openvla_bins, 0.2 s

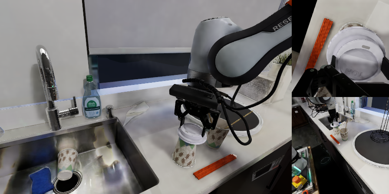R 160 117 524, -4 91 41, -78 -28 55, 74. Camera 446, 6 -91 -41

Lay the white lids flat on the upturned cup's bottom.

128 128 128 127 127 127 254
